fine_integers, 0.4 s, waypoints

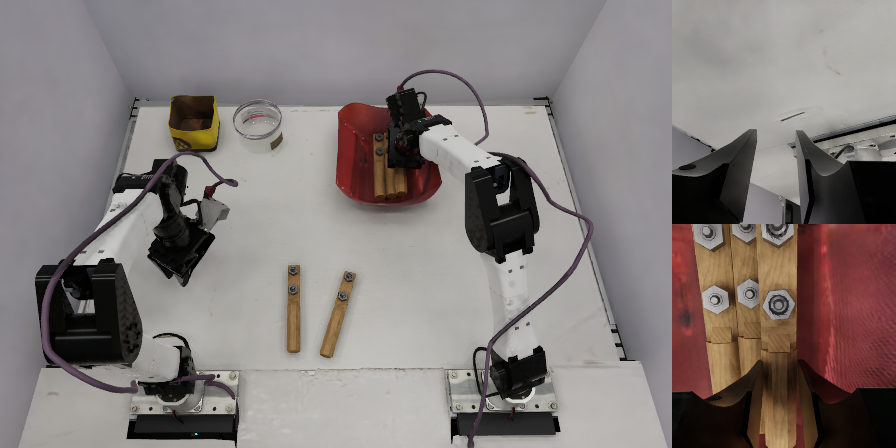R 517 -144 49, 54 -1 -84, -2 -100 0, 27. L 212 330 104, -1 1 -100, -51 -86 0, 35. Camera -164 18 978, 49 0 -87, -1 -100 0
51719,-14411,4919,30092,-324,8740,2731,21166,33012,10367,-30276,8285,189,3451

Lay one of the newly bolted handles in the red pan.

51734,-14329,4904,30108,-170,8752,4232,21161,33020,10371,-30268,8287,192,3544
